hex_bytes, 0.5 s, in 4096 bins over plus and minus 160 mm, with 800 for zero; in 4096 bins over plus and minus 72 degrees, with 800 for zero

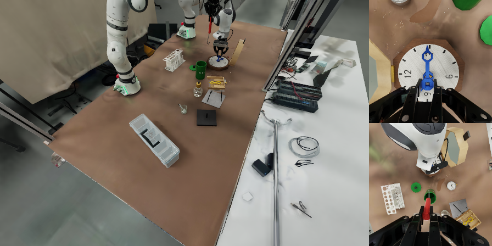R 175 422 1150, -1 100 1, 74 1 -67, 16. L 311 770 1292, 0 100 1, -94 0 33, 30. Camera 857, -1 82 57, 100 2 0

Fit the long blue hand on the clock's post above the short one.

800800800800800800FFF8067FF8F0800800800FEE
